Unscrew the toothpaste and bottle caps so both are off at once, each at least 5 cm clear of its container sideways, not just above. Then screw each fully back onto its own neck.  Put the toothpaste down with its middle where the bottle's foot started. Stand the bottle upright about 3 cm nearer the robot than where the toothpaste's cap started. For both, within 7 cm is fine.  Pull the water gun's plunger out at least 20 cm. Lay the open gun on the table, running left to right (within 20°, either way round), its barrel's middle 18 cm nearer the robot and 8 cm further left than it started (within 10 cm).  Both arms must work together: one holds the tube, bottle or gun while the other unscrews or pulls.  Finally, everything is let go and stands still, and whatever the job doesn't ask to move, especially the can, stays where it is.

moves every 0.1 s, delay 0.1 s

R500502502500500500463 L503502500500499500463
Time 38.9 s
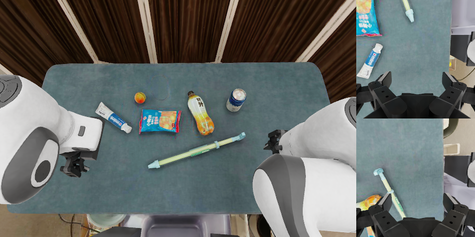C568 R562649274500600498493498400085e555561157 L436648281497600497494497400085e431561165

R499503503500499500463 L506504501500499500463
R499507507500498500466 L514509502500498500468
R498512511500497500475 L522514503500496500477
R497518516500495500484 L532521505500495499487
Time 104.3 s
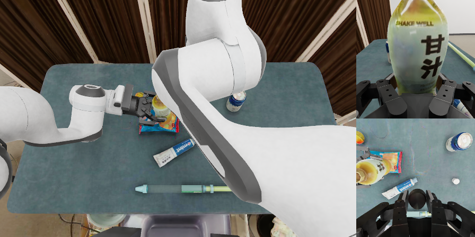C568 R516642324503600500600497499029e551556211 L488685330596526493492500400058e411580256

R495500500500498504490
R495500500500499503490
R496500500
R497500500
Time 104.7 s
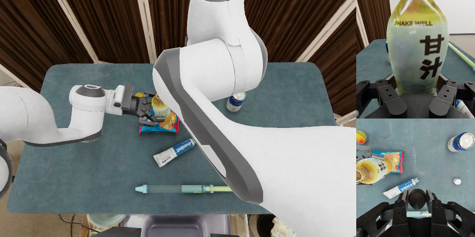C568 R516642324501600500600499500029e551556211 L488685330596526493492500400058e411580256

R498501500
R498501500
hold
hold
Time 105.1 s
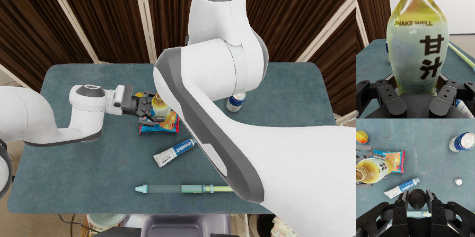C568 R515642324500600500600500500029e551556211 L488685330596526493492500400058e411580256

hold
hold
hold
hold
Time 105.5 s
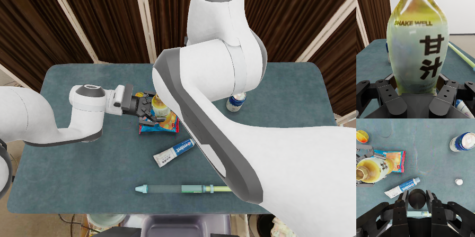C568 R515642324500600500600500501029e551556211 L488685331596526493492500400058e411580256

R497500502
R494500503
R486500505
R479500508
R470501512
R462501516
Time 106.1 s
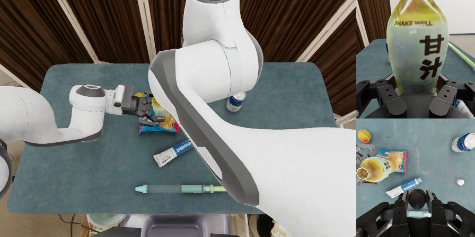C568 R512642323500600500600500502029e550556211 L488685331596526493492500400058e411580256

R457502520
R455502522
R456503523
R458503523
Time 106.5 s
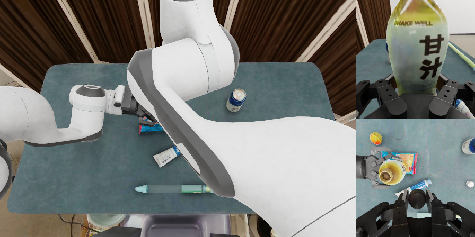C568 R500642326498600501600502502029e548558216 L488685331596526493492500400058e411580256

R464505522498501497490
R469507520498501497490
R478509517498501497490
R485510514498502497490
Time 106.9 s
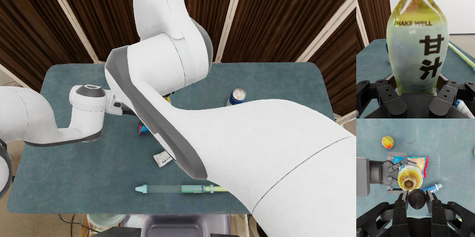C568 R488644329497600501600503502029e545561223 L488685331596526493492500400057e411580256

R492509511498502496490
R497507509498501496490
R499504508499501497490
R500501507499501497490
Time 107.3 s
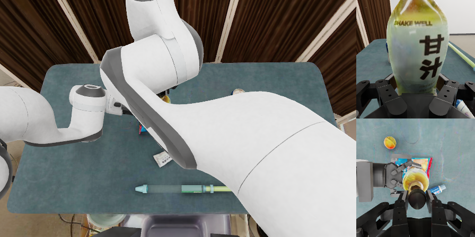C568 R485647331497600500600503502029e543562226 L488685331596526493492500400057e411580256

R500500506499501497490
R500499506499501497490
R500499506499501497490
R500500506499501497490
R500507505499501497490
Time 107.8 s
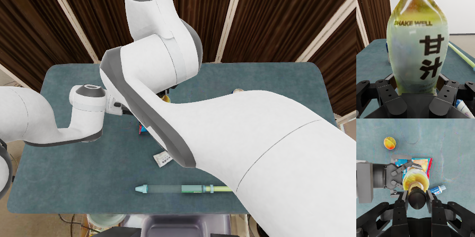C568 R485647331498600500600502502029e543563227 L488685331596526493492500400057e411580256

R501513503
R502519502
R502520501
R502516502
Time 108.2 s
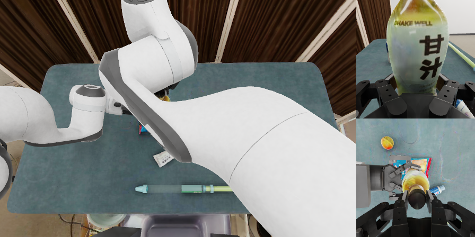C568 R485650332500600499600500501029e542564229 L488685331596526493492500400057e411580256

R502514502
R502513502
R502512502
R502513501
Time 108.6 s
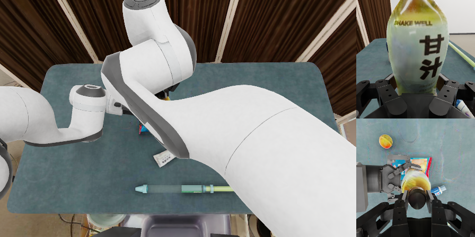C568 R484653332501600498600499501029e542565231 L488685331596526493493500400057e412580256

R503513501
R503512500 L500498499
R503512500 L501498499
R503512500 L501498499
R503512500502508501490 L501498499
R503512500502516501490 L501498499
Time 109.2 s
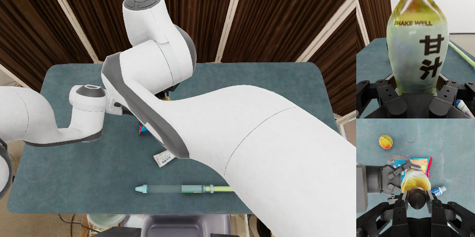C568 R484653332500600498600500500029e542565231 L488685331596527493493500400057e412580256

R503512500502525501490 L501498499
R503511500502531500490 L501498499
R503511500502534500490 L501498499
R503510500502536500490
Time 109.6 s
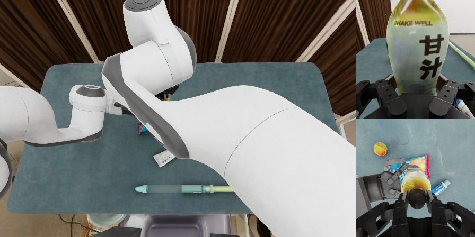C568 R485654332501600498597499475029e541565231 L488685331596526493493500400057e412580256

R503510500502537500490
R503509500502537501490
R503508500502537501490
R504508500502537501490
